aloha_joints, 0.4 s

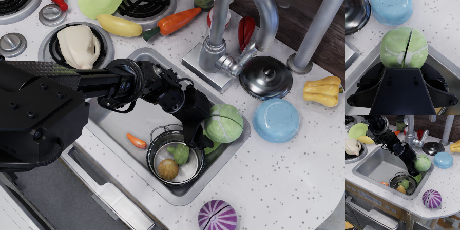R joints 15 27 25 -55 36 111, 357 18 9, 34 -42 -84, -76 -65 1, 50. Camera 138 -114 550, 33 31 -89, 68 -73 0
[0.267, 0.476, 0.436, -0.966, 0.637, 1.940, 1.00]

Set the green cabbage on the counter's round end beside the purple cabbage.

[0.270, 0.524, 0.318, -0.781, 0.828, 2.035, 1.00]
